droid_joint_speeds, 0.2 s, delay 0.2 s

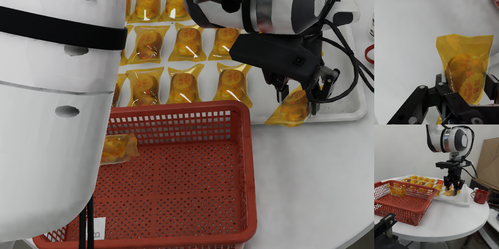R joints -14 43 -2 -106 -7 143 15, 580 -175 82, -12 -4 -99, 42 90 -9, 50. Camera -97 -209 855, 61 21 -76, 19 -97 -12

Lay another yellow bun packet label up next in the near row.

[-0.48, 0.45, 0.60, 0.55, 0.20, -0.13, -1.19, 0.88]
